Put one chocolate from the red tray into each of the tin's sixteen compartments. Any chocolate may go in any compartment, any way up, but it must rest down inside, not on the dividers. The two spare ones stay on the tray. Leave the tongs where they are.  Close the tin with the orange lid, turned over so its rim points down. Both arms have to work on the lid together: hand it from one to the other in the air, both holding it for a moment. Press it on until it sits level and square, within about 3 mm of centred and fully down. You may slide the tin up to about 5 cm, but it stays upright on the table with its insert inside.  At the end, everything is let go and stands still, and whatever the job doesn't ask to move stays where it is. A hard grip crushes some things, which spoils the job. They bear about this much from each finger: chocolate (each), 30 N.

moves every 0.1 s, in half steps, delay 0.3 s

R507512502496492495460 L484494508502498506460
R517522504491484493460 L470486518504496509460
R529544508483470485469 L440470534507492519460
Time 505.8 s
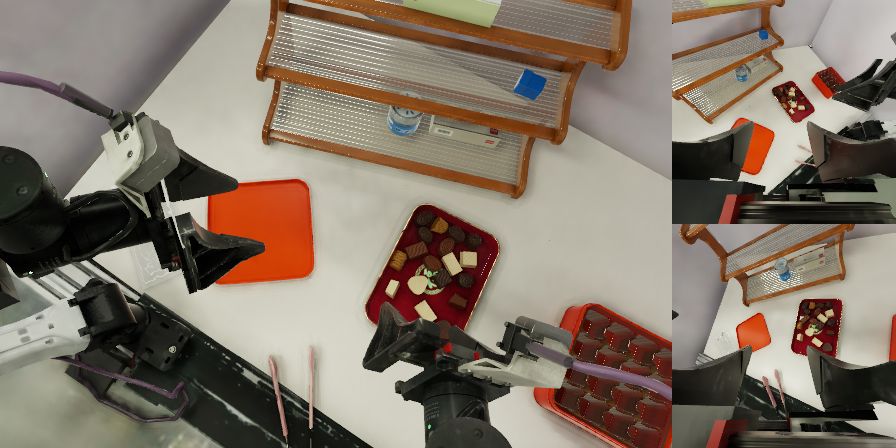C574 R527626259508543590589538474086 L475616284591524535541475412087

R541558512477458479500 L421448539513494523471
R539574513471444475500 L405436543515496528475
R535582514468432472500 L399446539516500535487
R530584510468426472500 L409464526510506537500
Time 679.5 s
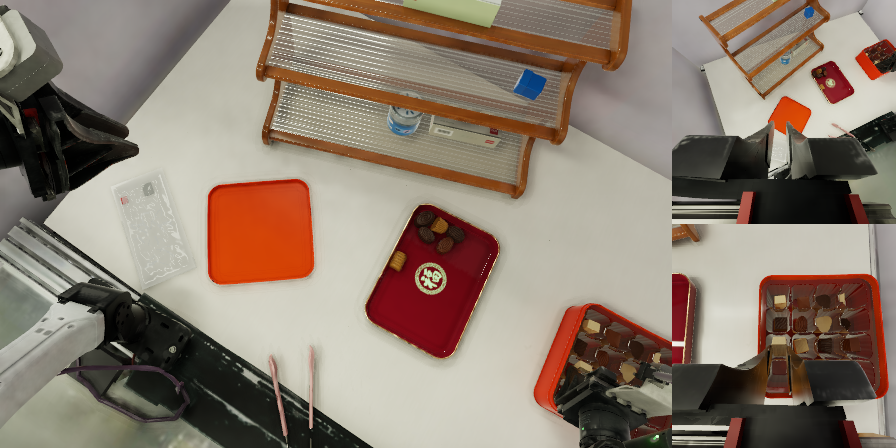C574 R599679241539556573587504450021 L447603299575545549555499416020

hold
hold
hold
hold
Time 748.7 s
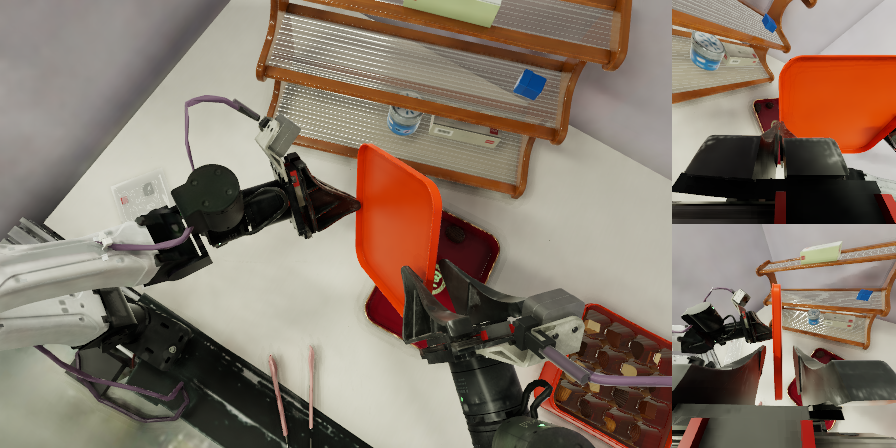C574 R527618273475503597593528523042 L508648297592509539534431436002

hold
hold
R500496500
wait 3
R500496500502500499460
R500496500502500499460
R500496500502500499471
R500496500502500499490
R500496500502500499489
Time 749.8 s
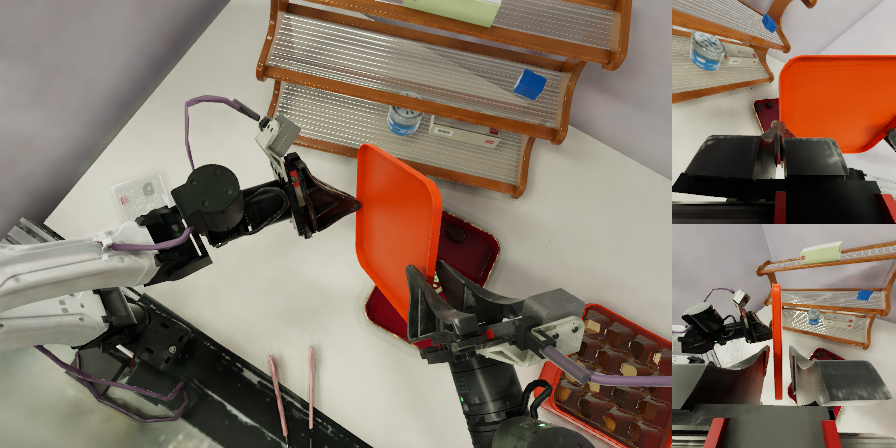C574 R527618273475503597593528523021 L508648297592509539534431436002

R500496500502500499489
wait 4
L502500499500500500524
L500500500500498500524
L500500500500498500520
L499504498
L500508500
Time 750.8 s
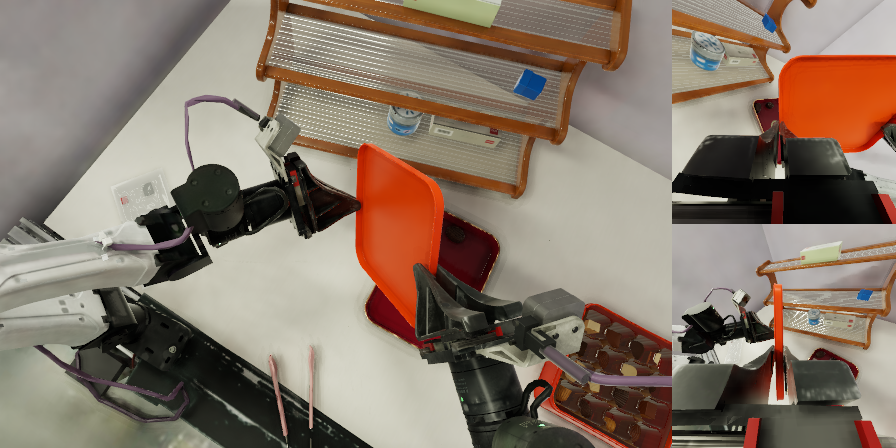C574 R527618273475503597593528523012 L508647297592508539533431436013

L500510500
L498510501
L474504495
L451498489
L407486476
L370494462497500508500
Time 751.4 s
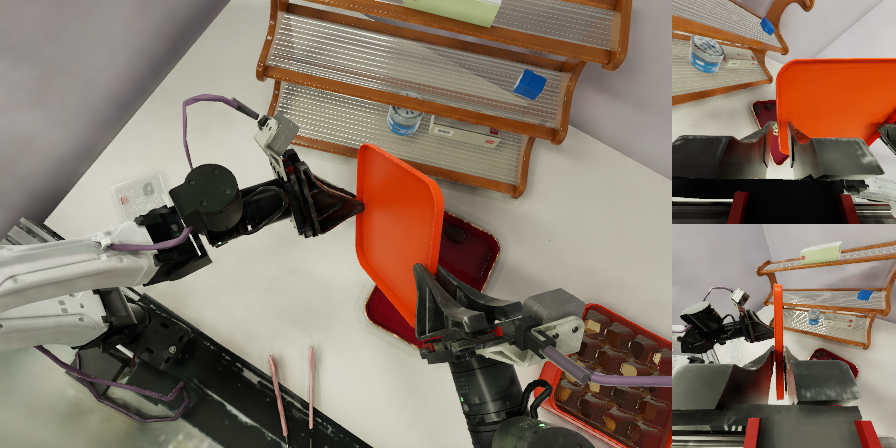C574 R527618273475503597593528523012 L508646297592507539533431435024

R516500492499502496490 L362512453492504514500
R534502483495506491490 L372532446488506520500
R557506470485516478490 L408560450482510526500
R575512460474524465490 L436584456478512532500
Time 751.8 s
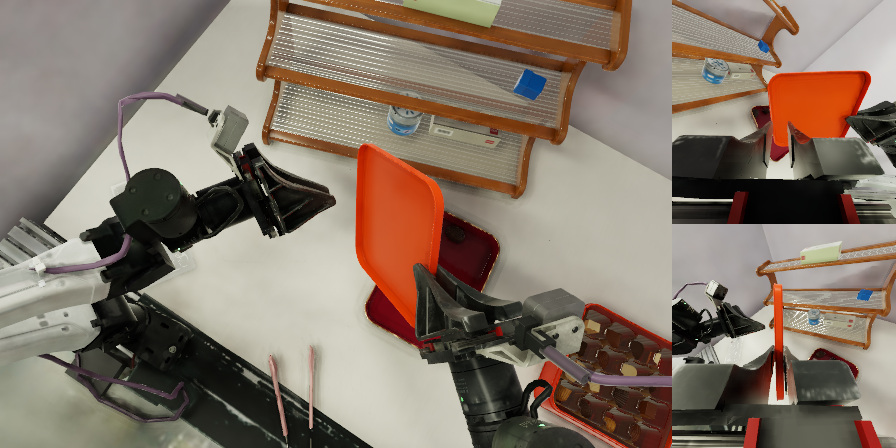C574 R527618273475502597593528523012 L495634296590496543529432433024

R585518454463532454490 L469600469474512533500
R597532452456538446490 L487594477477512528500
R607554450448544443490 L498578484483510522500
R615566449443546441490 L499564487486508518500
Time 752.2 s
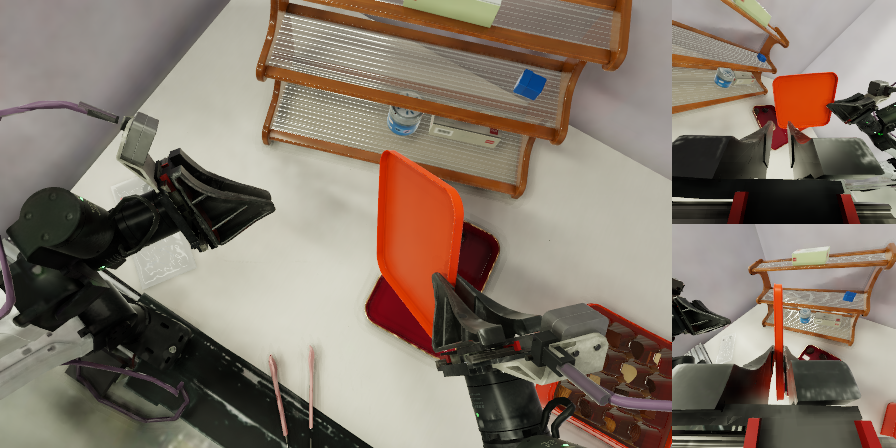C574 R532615269481507598596520517012 L479628291590493544529434431024

R619568448442548439490 L499558492489506515500
R622562449442548439490 L500556494489504515500
R622560449443550436490 L500548496492504514500
R622554449444550438490 L500534496495502510500
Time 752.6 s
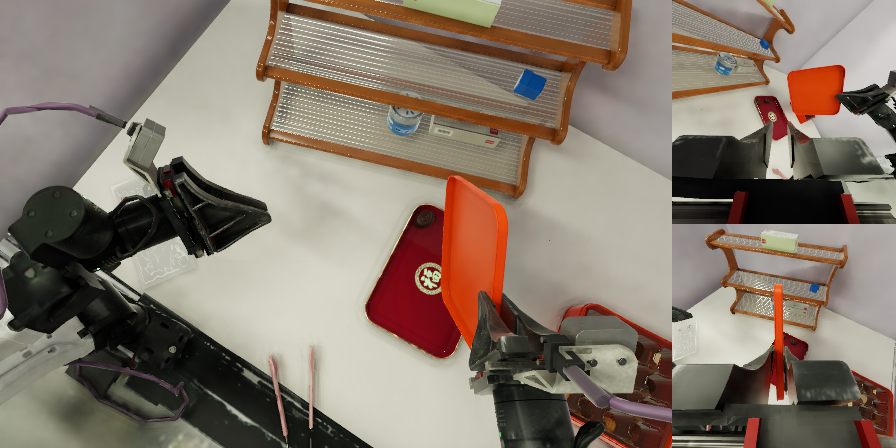C574 R544614264502524597600497499012 L478632289591500541530432433024

R626548449446550437490 L501516497
R624542450446548437490
R627538451448550437490
R624538450448550437490 L501494502
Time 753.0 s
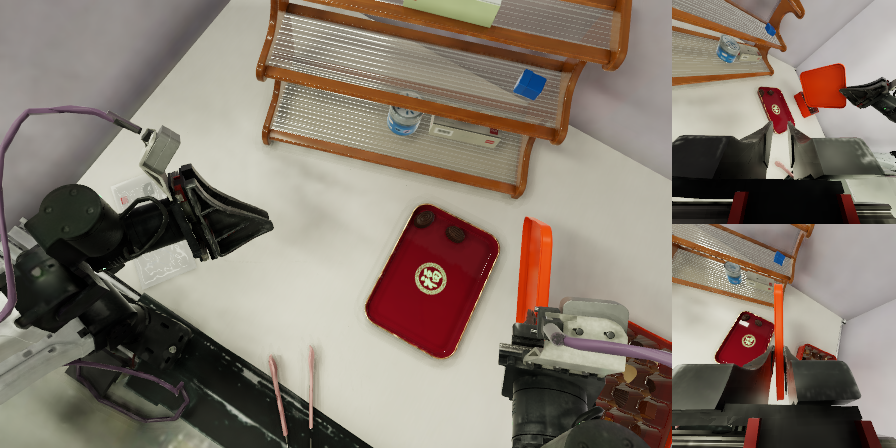C574 R558619259530539587593468483012 L478638288592507540533431436024

R622544451450548436490 L501494502
R618552450450548436490 L501494502
R612570450450550436490 L501494502
R602580454448550437490 L501494502
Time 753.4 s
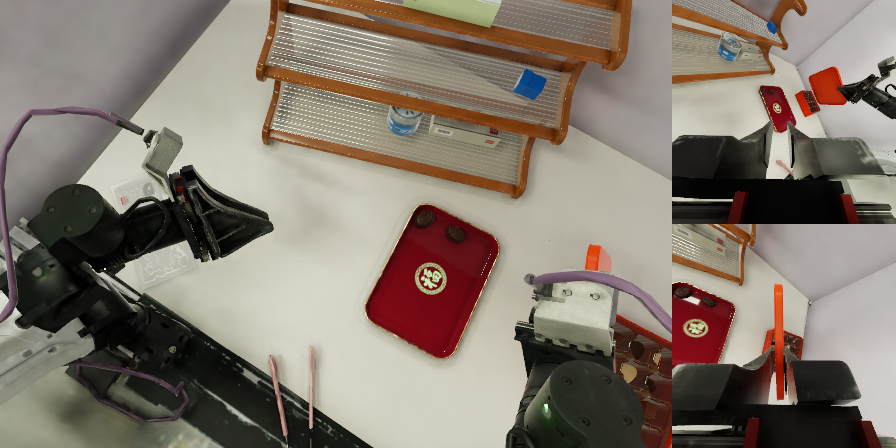C574 R572624256557543570576440475012 L478639288591508540534431436024

R592588456450548438490 L501494502
R586588456455548440490 L501494502
R576592453469538454490 L500494500
R568592454484526470490 L500494500
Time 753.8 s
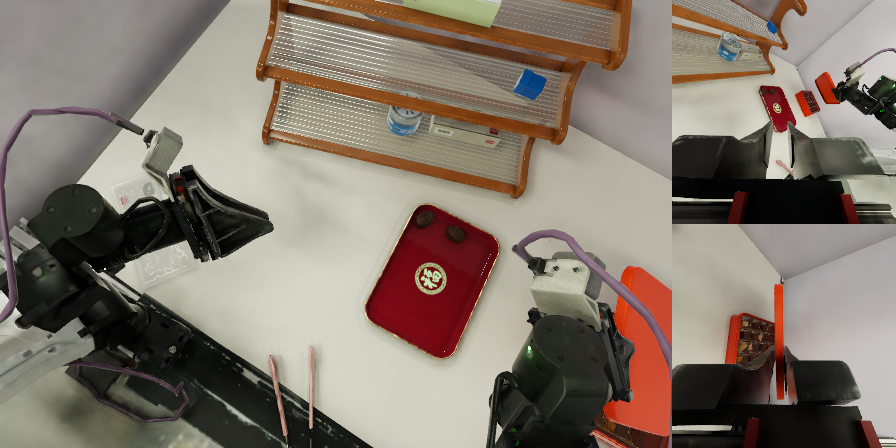C574 R586634253580536548551417478012 L478639288591508540534431436024

R553572458495518482490 L500494500
R540554465500512489490 L500494500
R524532478501508491490 L500494500
R513522478498506494490 L500494500
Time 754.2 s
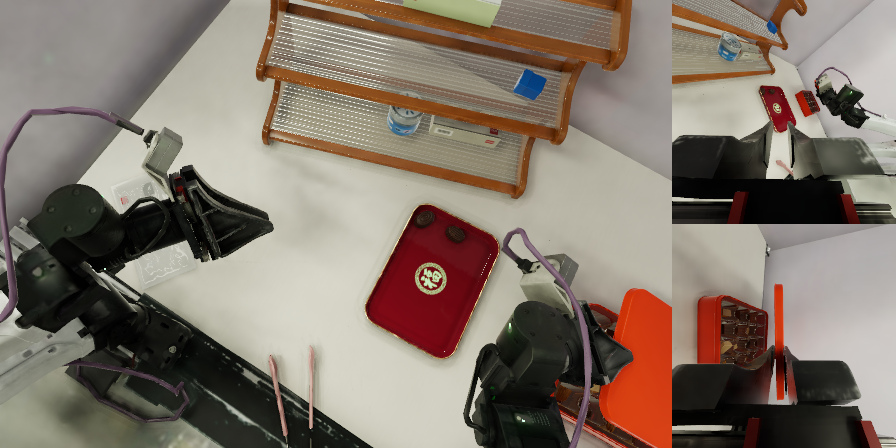C574 R596650250591526531531406487012 L478639288591508540534431436024

R508520477493504498490 L500496500
R507520474489506500490 L500496500
R506526472485506501490 L500496500
R506526472485506501490 L500496500
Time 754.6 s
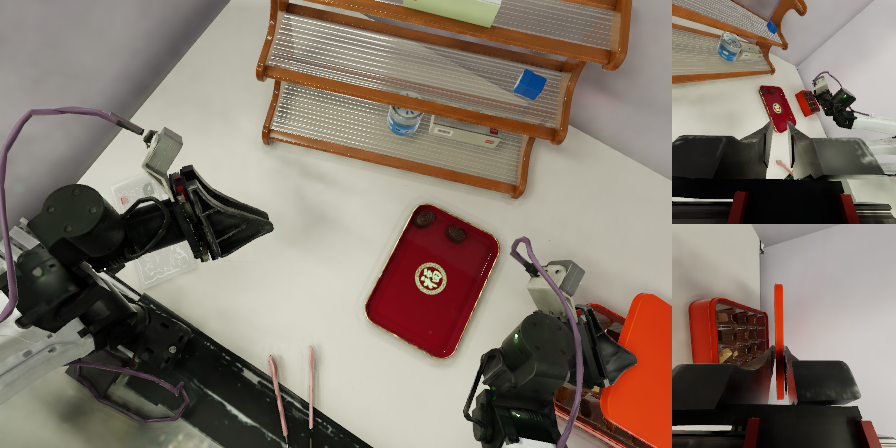C574 R599653250593520531527406481011 L478639288591508540534431436024

R504524473485506501490
R503520480487504501490
R501512487491502499490
R501508491494502500490
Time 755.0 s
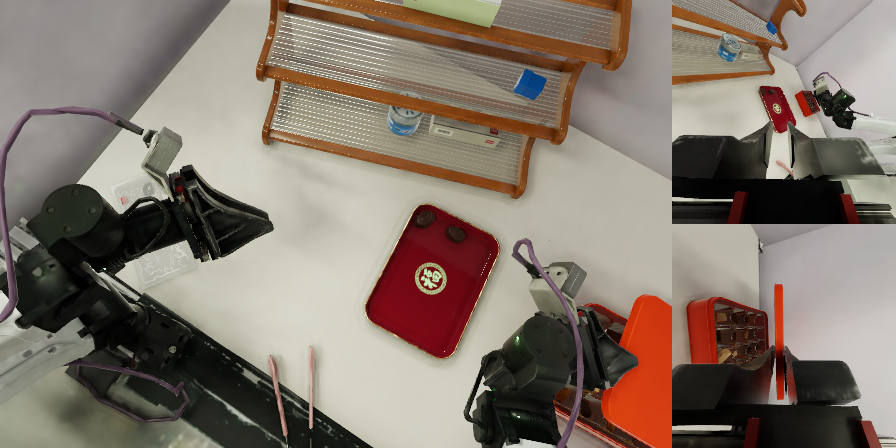C574 R600653249593520530527405482012 L478639288591508540534431436024

R500504496
hold
hold
hold
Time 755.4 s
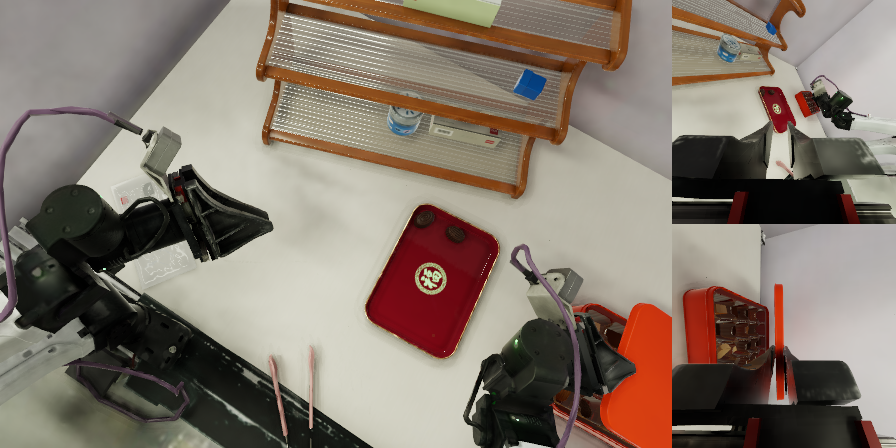C574 R600655247593522528527405486011 L478638288592507540533431435024

R501496504
R501496504
R500496504
R500496504
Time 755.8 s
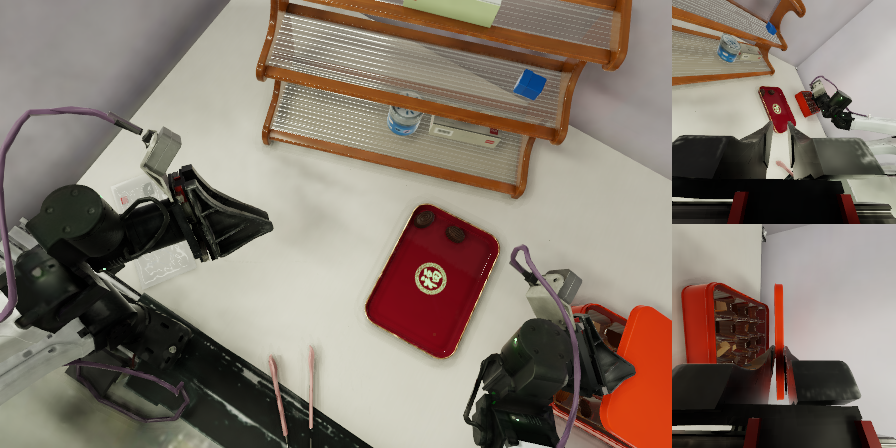C574 R600656246594522527527404487011 L478638288592507540533431435024

R500496504
R501496504
R498510505
R496522506506502498490
R496534506507502497490
R493536505511502496490
R494532500511502496490
R492528497510500498490
R492520497508500499490
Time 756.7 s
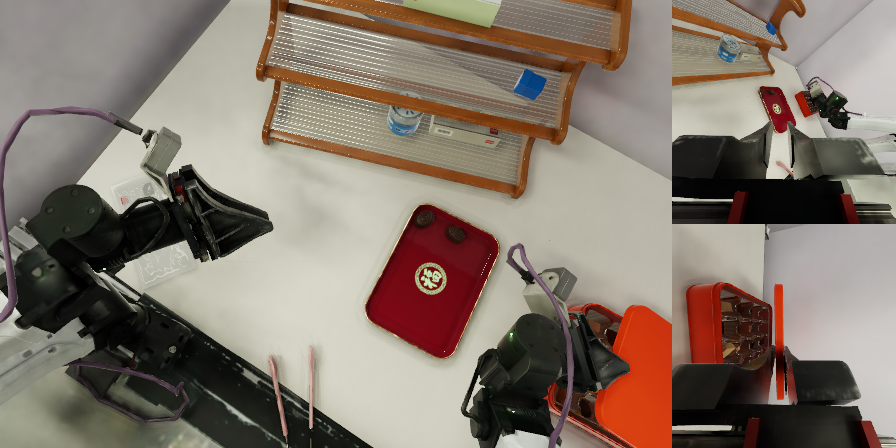C574 R600660247594522526526404488011 L478638288592507540533431435024

R492514497508498499490
R487510499506498500490
R481510501
R475506503
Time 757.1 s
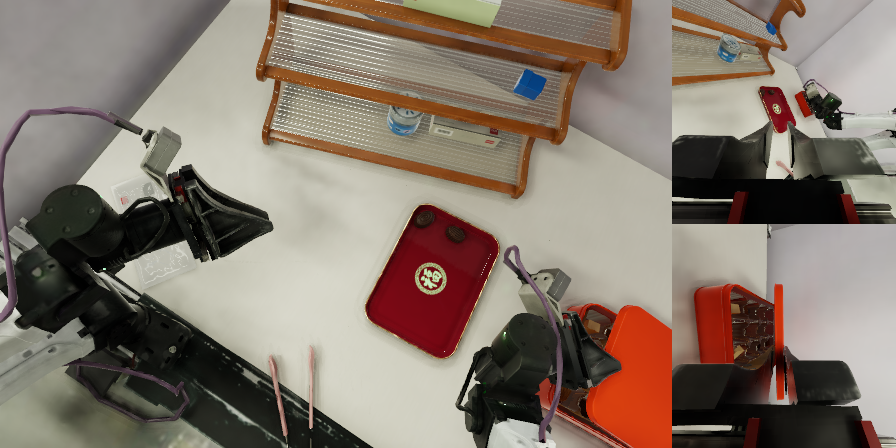C574 R601664247595521525525404486011 L478638288592507540533431435024

R474506506
R478512504501498497490
R484516502
R484524504497500493490
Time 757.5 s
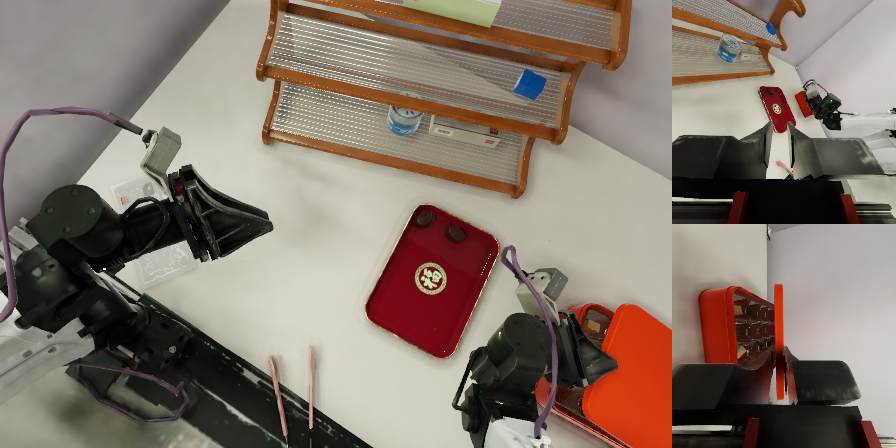C574 R599664248595520526525404484011 L478638288592507540533431435024

R484524504496498489490
R482524505496498484490
R482524505496496484490
R482520503497494486490
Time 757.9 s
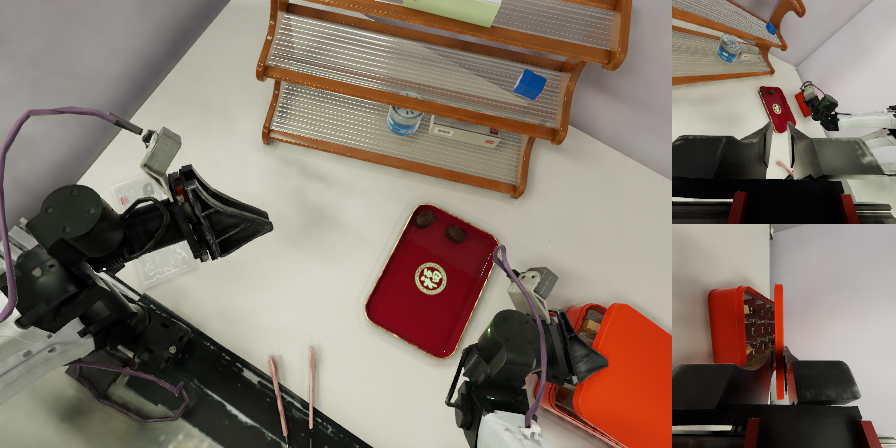C574 R598667248595519524523404486011 L478638288592507540533431435024

R482516505498494488490
R484510504500492489490
R484508504501492491490
R484502504502492495490
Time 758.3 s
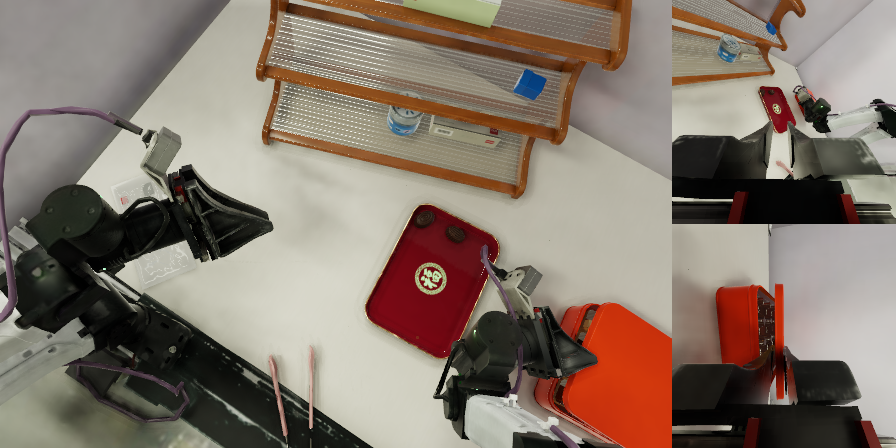C574 R597671249597513522515402490012 L478638288592507540533431435024

R486498503504492499490
R486496503504492500490
R488498502503492501490
R488498502503492501490
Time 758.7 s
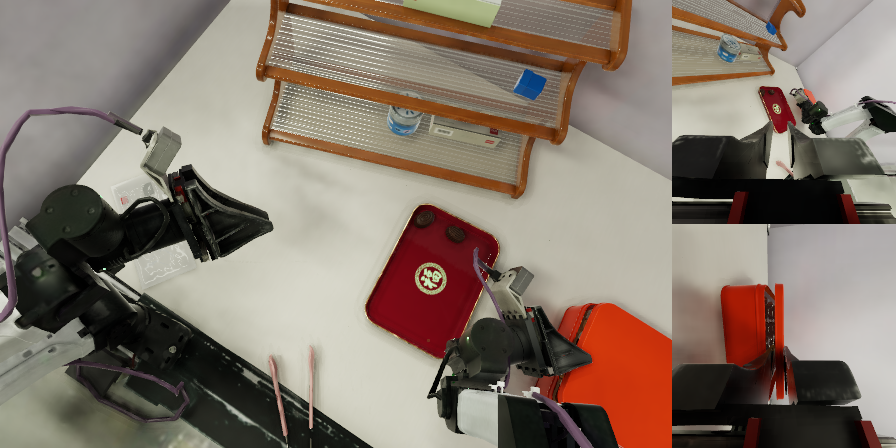C574 R596673249597509522511401492012 L478638288592507540533431435024

R488498502503492501490
R489498504503492501490
R493496505503494501490
R498496505
R500496506
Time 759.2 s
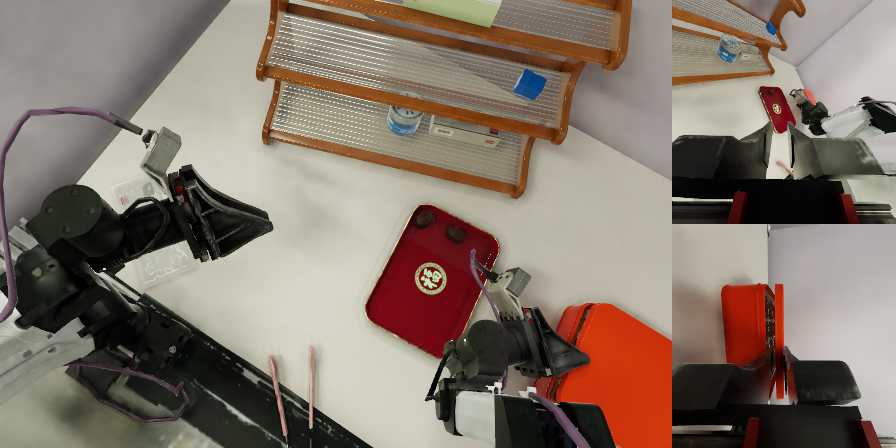C574 R595673249597509523511401492012 L478638288592507540533431435024

R500496506
R500498504
hold
hold
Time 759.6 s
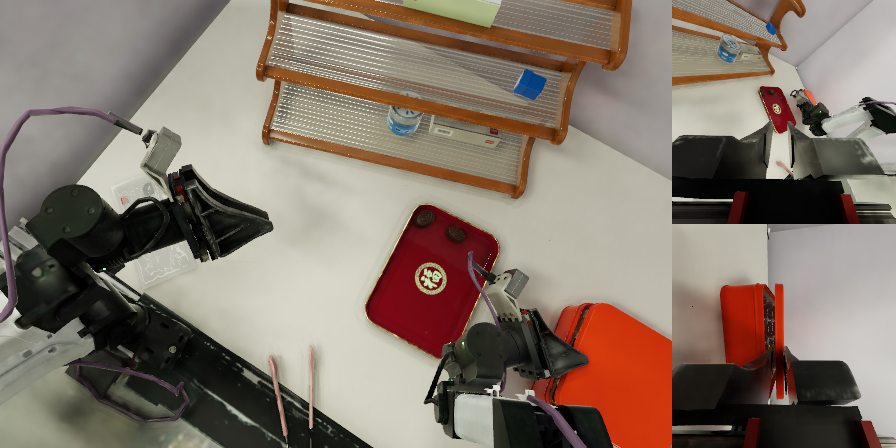C574 R594673249597509524512401491012 L478638288592507540533431435024

hold
hold
hold
hold
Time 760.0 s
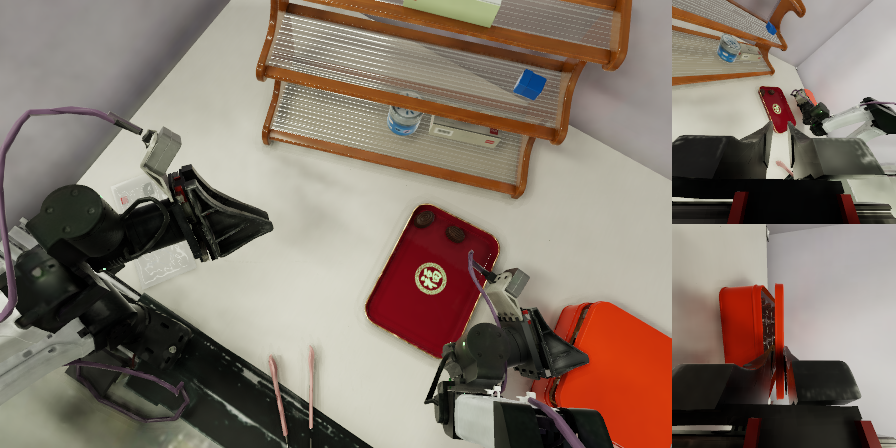C574 R594672249596509525512401490012 L478638288592507540533431435024

hold
R502496499
R502490499
R500488500
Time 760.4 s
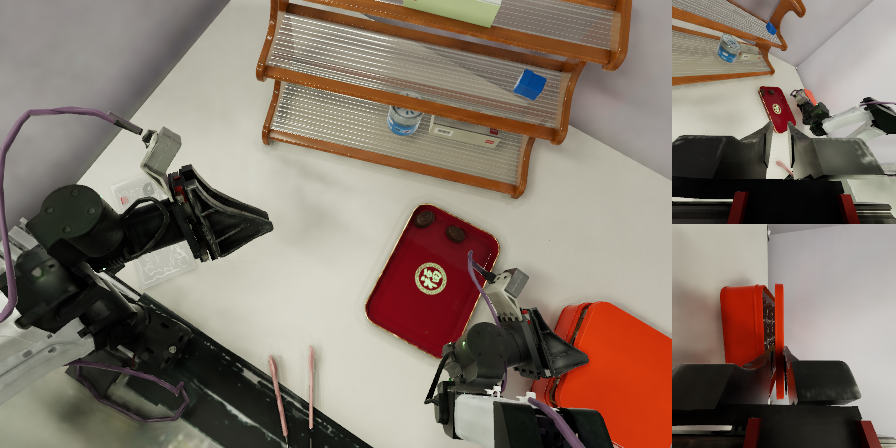C574 R594673249596509525512401491012 L478638288592507540533431435024

R499490503
R497494503
R495500504
R493502505
R495502504
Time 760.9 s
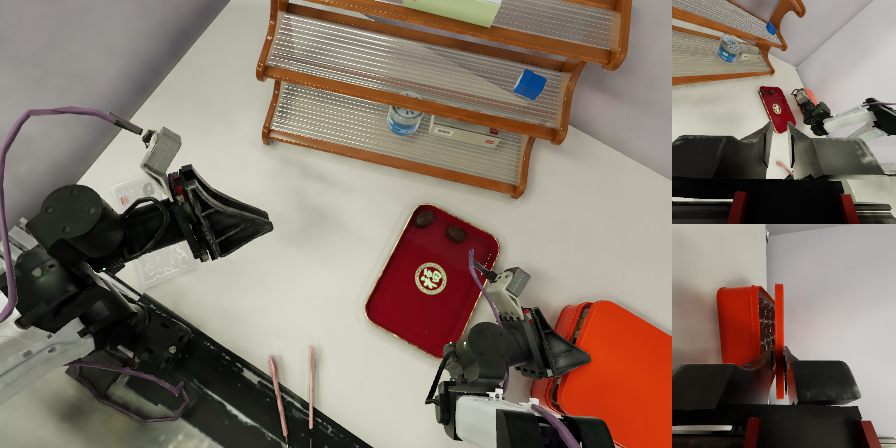C574 R594671249596509525512401491012 L478638288592507540533431435024

R497506503
R497508503
R499508503
R499508503
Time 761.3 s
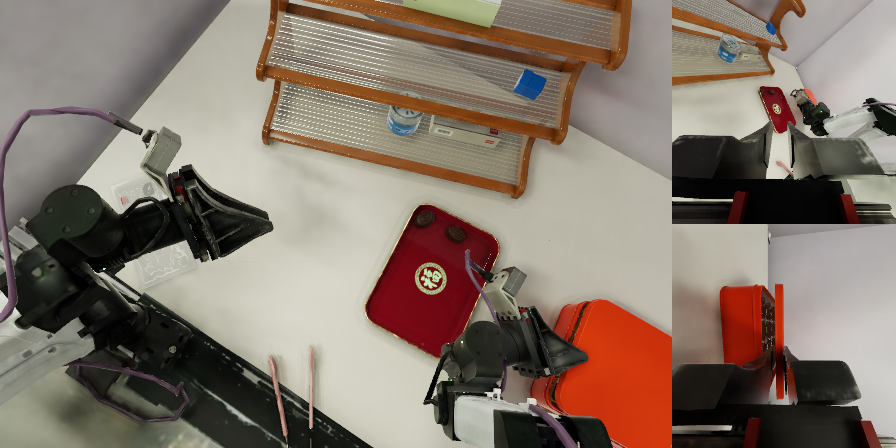C574 R594672250596510526512401492012 L478638288592507540533431435024

R499508503
R499508503
R499508503
R501504502
R501498504
R501498504
hold
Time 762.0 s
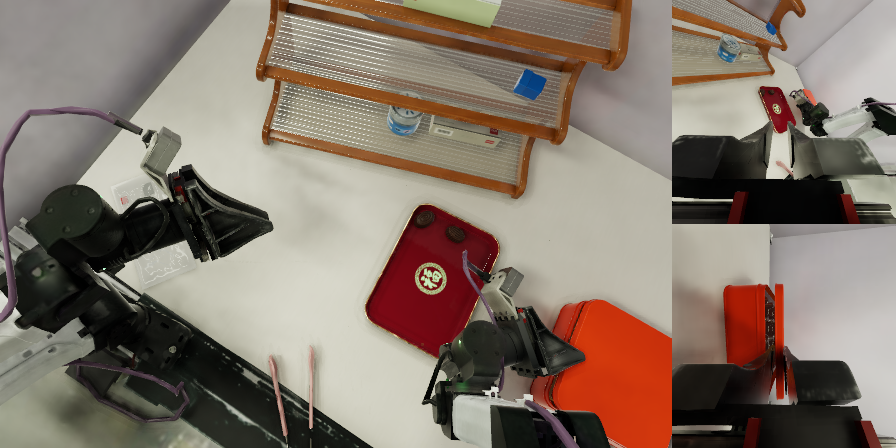C574 R593673250596510526512401493012 L478638288592507540533431435024

hold
hold
hold
hold
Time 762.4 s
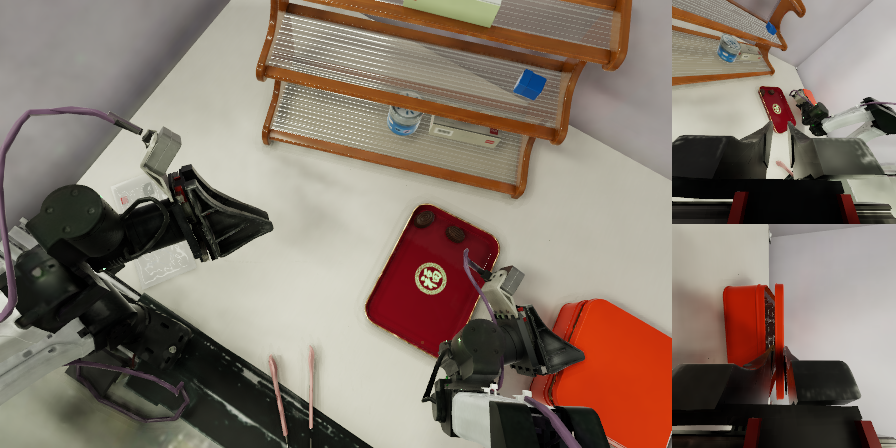C574 R593673250596510525512401492012 L478638288592507540533431435024

R500498500502500499514
R500498500502500499506
R500498500500500500505
hold
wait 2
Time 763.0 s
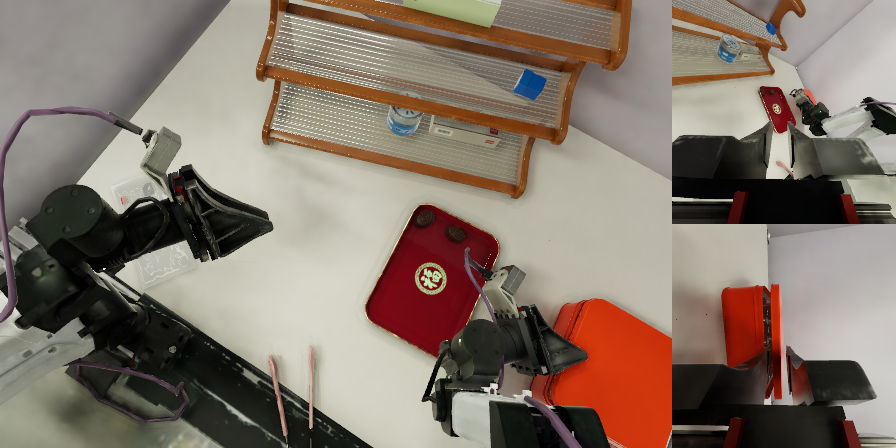C574 R593672250596509525512401490019 L478638288592507540533431435024

hold
R493504503
R484504508
R470508516
R462512517
R455512517
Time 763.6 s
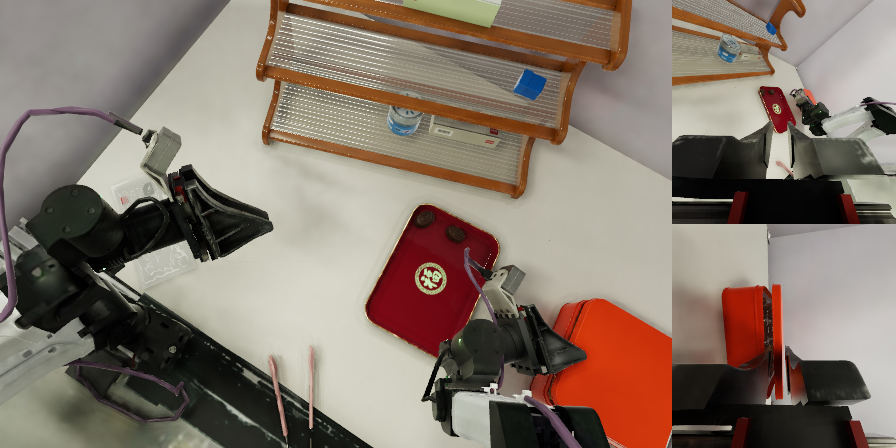C574 R593672251596509526512401490017 L478638288592507540533431435024

R454514514
R469510503497506499500
R486510492495508498500
R500510483495508498500
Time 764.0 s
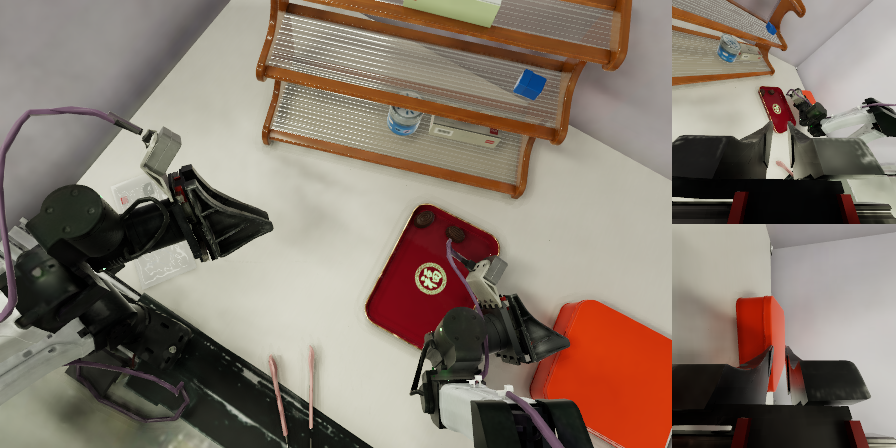C574 R587673256595509528513401489017 L478638288592507540533431435024

R504510483495508498500
R503506486496506500500
R504506488497506499500
R505504490
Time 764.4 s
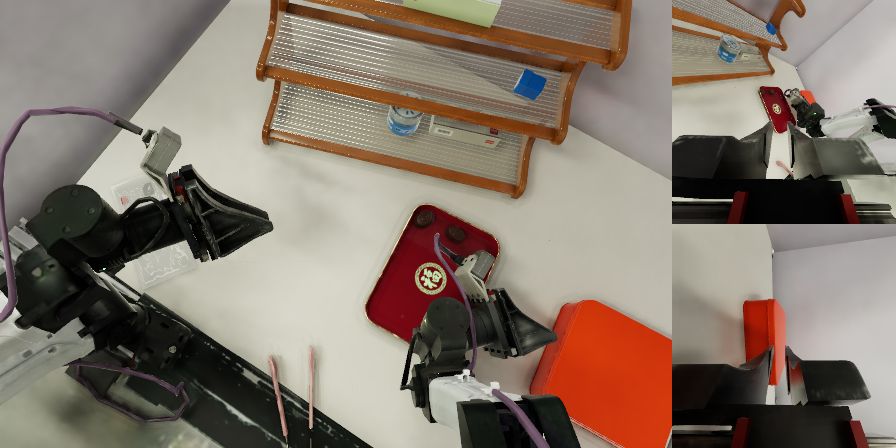C574 R583673257596509528512401490017 L478638288592507540533431435024

R503502492
R502502495
hold
hold
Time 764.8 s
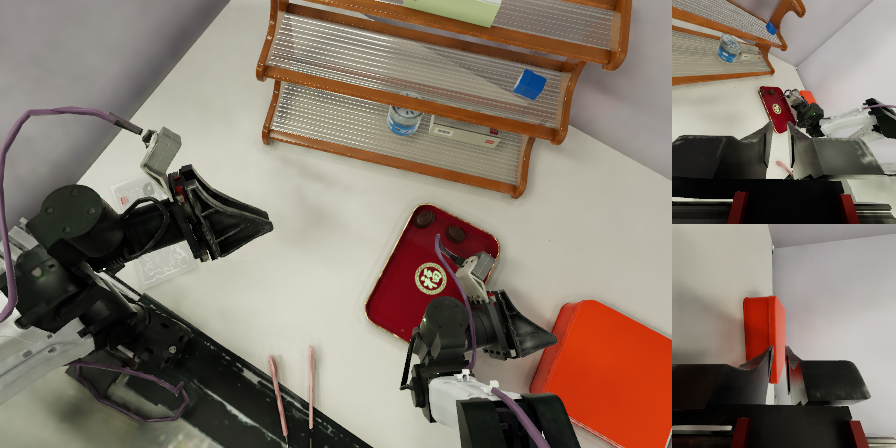C574 R584674256596509526512401491017 L478638288592507540533431435024

hold
R502480499501500504513
R502458499502500506513
R516438492512498521510
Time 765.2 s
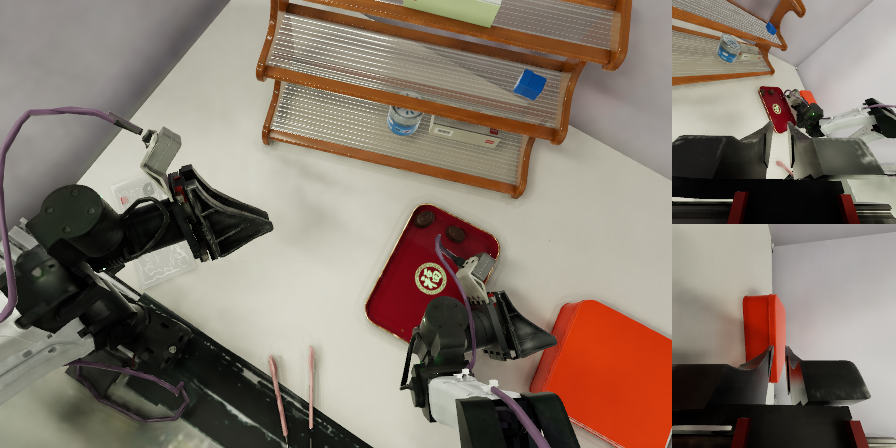C574 R584674256596509526511401491017 L478638288592507540533431435024

R529424487523498538500
R553446475529496553500
R569478467529496564500
R573518457520490569500
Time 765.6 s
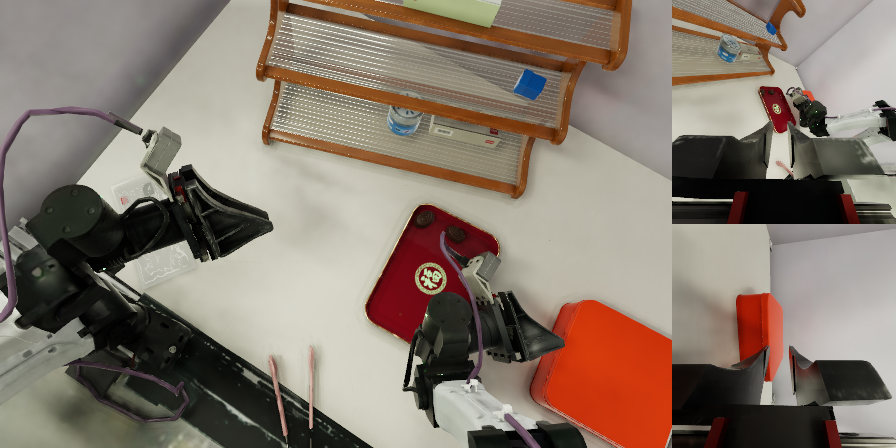C574 R584668255596511525515402487030 L478638288592507540533431435024

R571538457520486574500
R564534467525484576500
R558526473533482575500
R552532484530480561500
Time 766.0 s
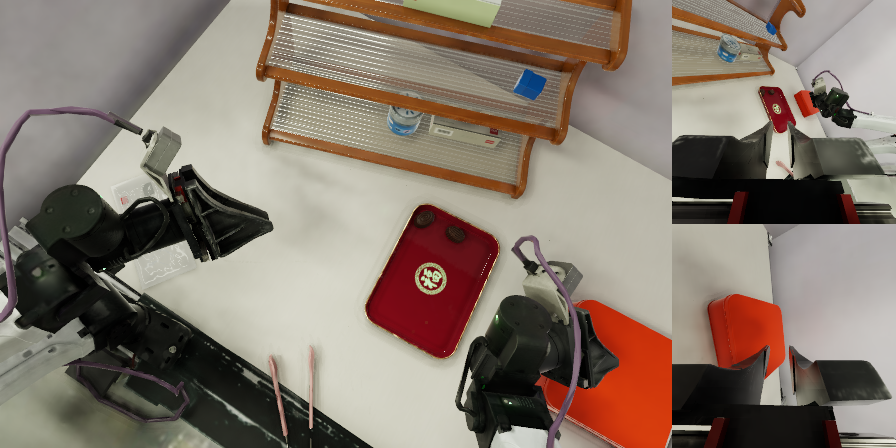C574 R597659248592530526537413468030 L478638288592507540533431435024

R544540492525480548500
R522550507517478532500
R510552515512478519500
R498546522508480510500
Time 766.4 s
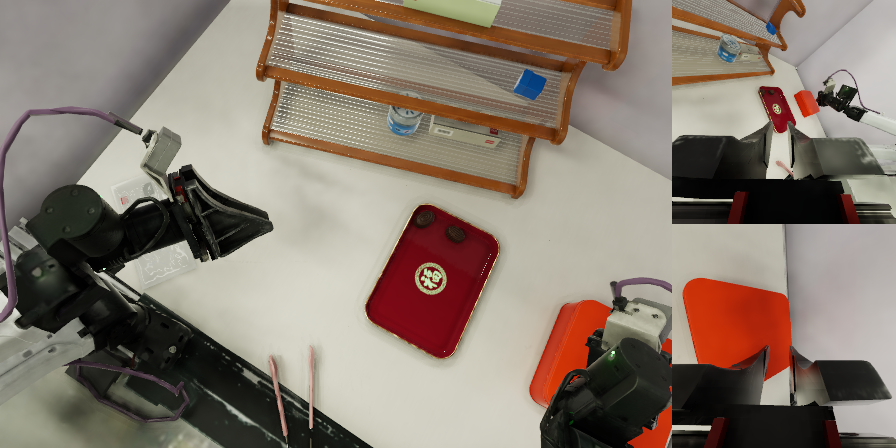C574 R611663238580552530560433456030 L478638288592507540533431435024

R495538519506484504500
R498526516504488500500
R501518513506490498500
R499520509504492499500
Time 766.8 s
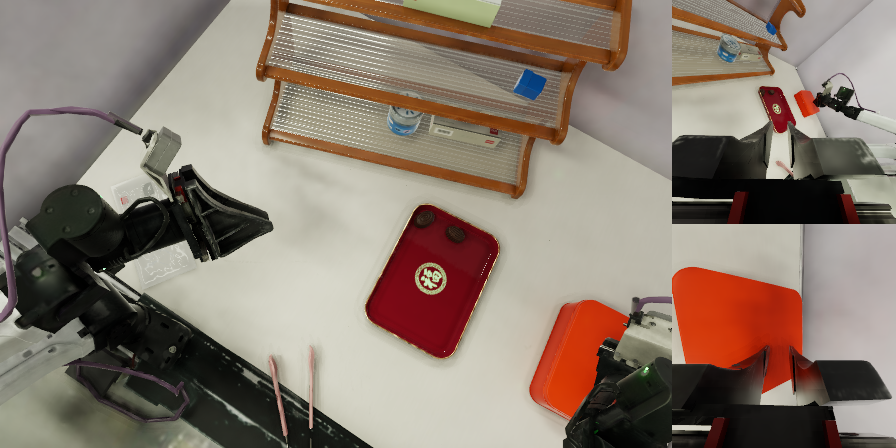C574 R613671238572560535569443456030 L478638288592507540533431435024

R495522504503492501500
R494522500499492503500
R490524497498492505500
R490522495496492506500
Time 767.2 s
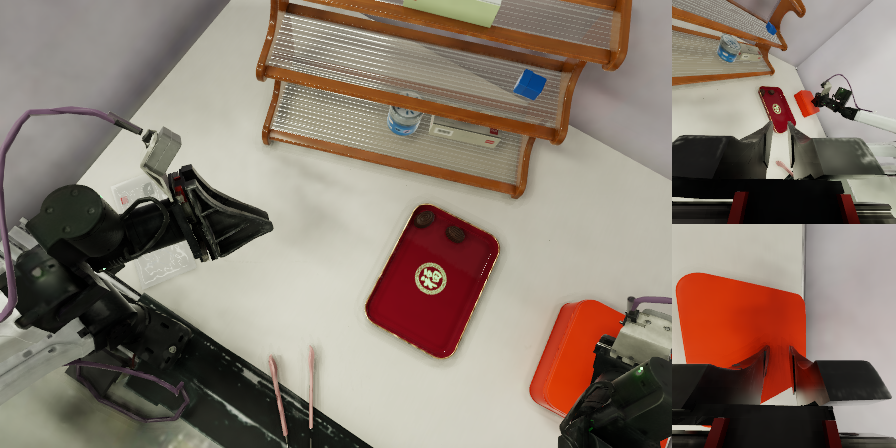C574 R614672240573557538569443455030 L478638288592507540533431435024

R490520495496492506500
R490498495496492506500
R490476495496492506500
R474440504496492506500
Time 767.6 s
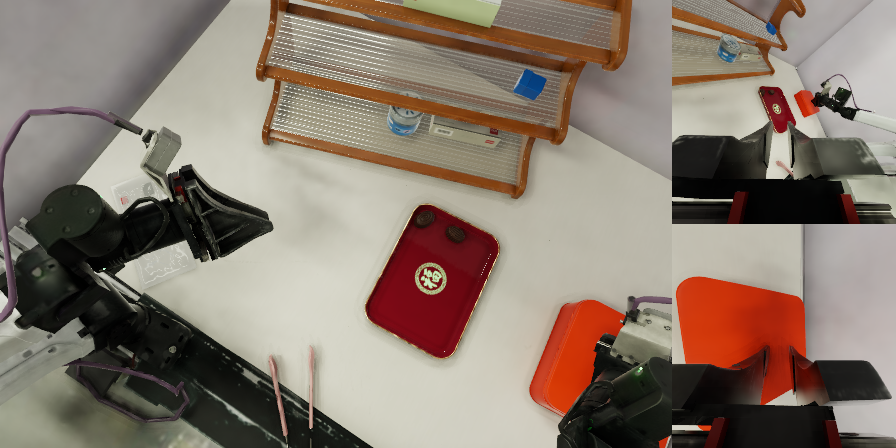C574 R615672240573556539568443455030 L478638288592507540533431435024

R461404515497494503500
R435388538503494501500
R412394551
R410430539
R422454521495504504500
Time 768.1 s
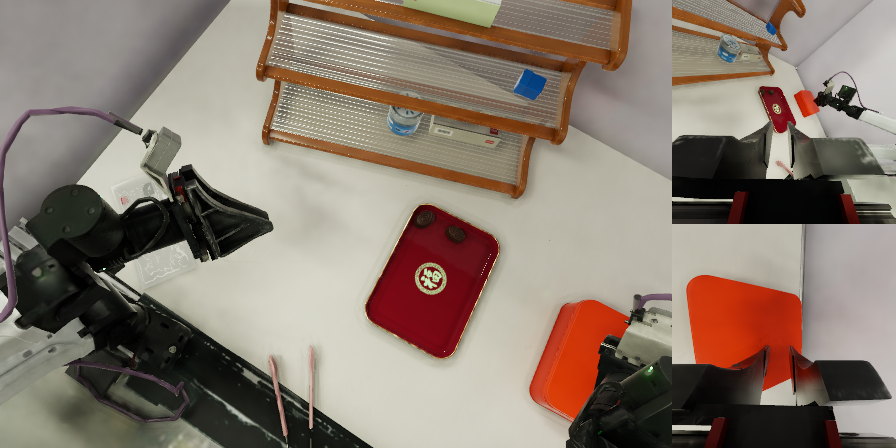C574 R612665240571559538570443457030 L478638288592507540533431435024

R457474499494508502500
R479480491496508501500
R495486491
R498488494
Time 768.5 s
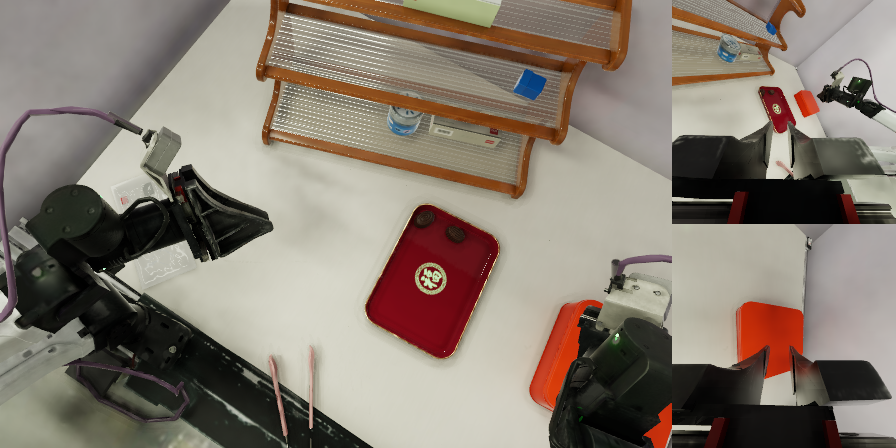C574 R599653249569558542572444460030 L478638288592507540533431435024

R499484503
R500482504
R500482506
R500488504
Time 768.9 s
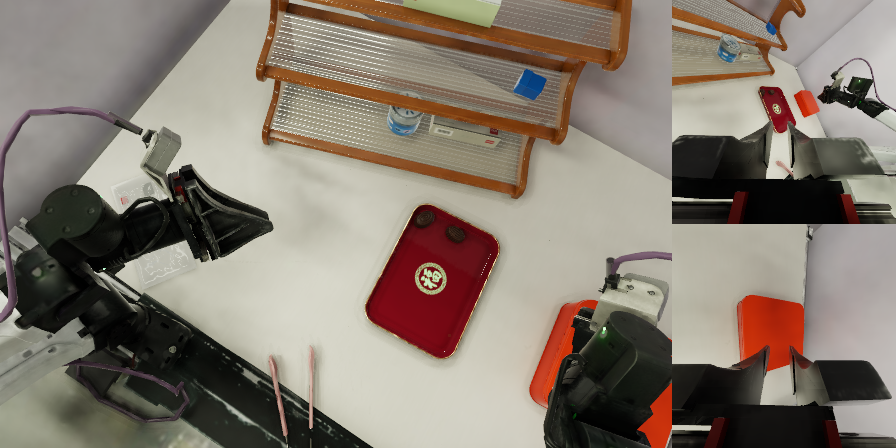C574 R597653247570560538571443459030 L478638288592507540533431435024

R499492503
R498494501
R498494501
R498496501
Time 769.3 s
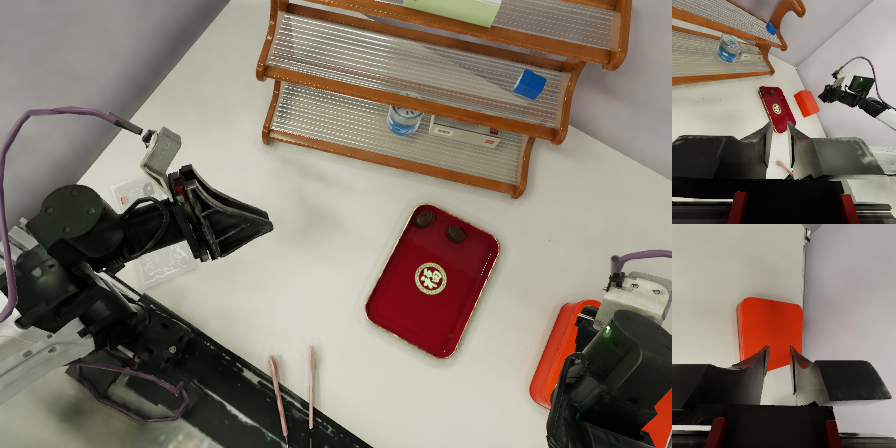C574 R598652248570560539571444458030 L478638288592507540533431435024

hold
hold
hold
hold
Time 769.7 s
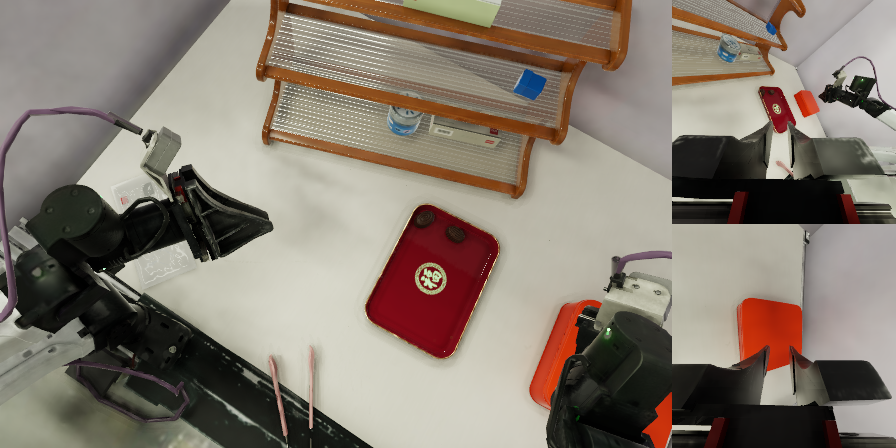C574 R597651248570559539571444458030 L478638288592507540533431435024

hold
hold
hold
hold
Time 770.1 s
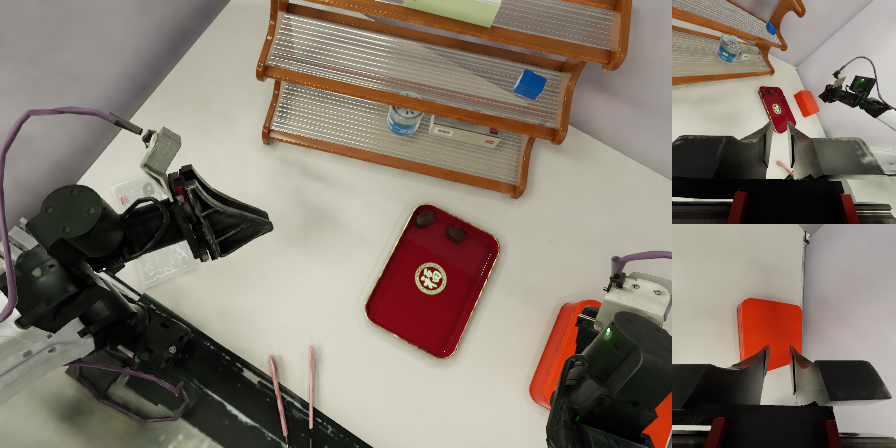C574 R597651248570559540571444458030 L478638288592507540533431435024

hold
hold
hold
hold
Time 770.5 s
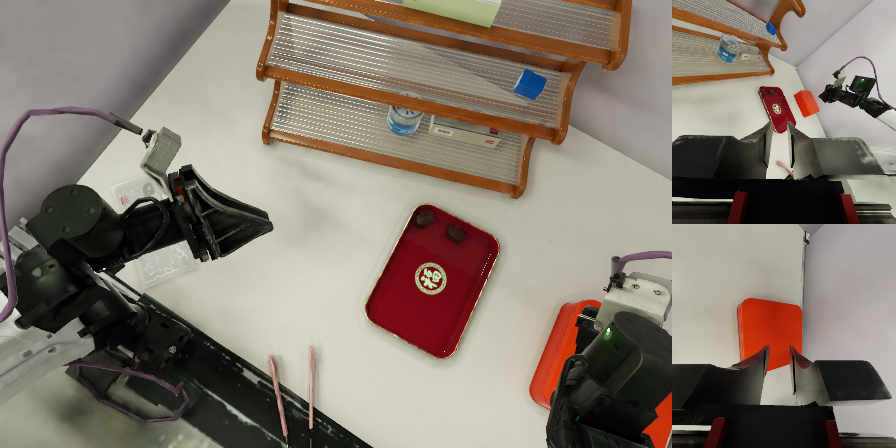C574 R597651248570559540571444458030 L478638288592507540533431435024

hold
hold
hold
hold
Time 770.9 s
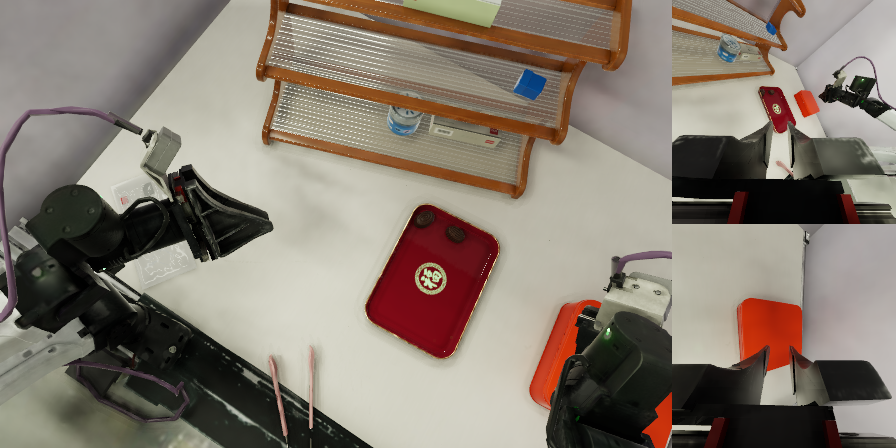C574 R597651248570559540571444458030 L478638288592507540533431435024

done
